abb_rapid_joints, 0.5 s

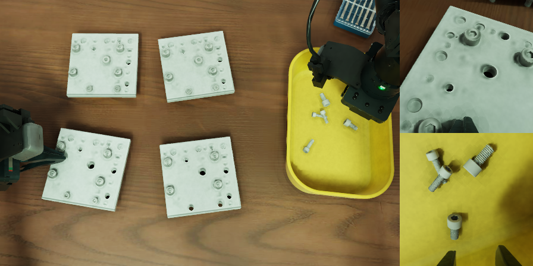R joints 1 117 91 -60 1 -60, 401 -259 76, 2 -6 -100, 86 -51 5, 22. L joints 17 116 64 -54 53 106, 310 217 48, 9 -79 -60, -98 -17 7, 0. Camera 142 4 712, 30 -2 -95, 0 -100 2
T_ROB_R: MoveAbsJ [1.2,117.0,90.7,-60.1,1.3,-60.0], vmax, fine, tool0;
T_ROB_R: g_MoveTo 22.3;
T_ROB_L: MoveAbsJ [17.4,116.1,63.8,-54.2,53.0,106.4], vmax, fine, tool0;
T_ROB_L: g_MoveTo 0.0;

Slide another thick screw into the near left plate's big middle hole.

T_ROB_R: MoveAbsJ [1.0,119.6,87.9,-58.9,1.4,-59.7], vmax, fine, tool0;
T_ROB_R: g_MoveTo 23.5;
T_ROB_L: MoveAbsJ [17.1,117.0,63.4,-53.7,50.1,106.1], vmax, fine, tool0;
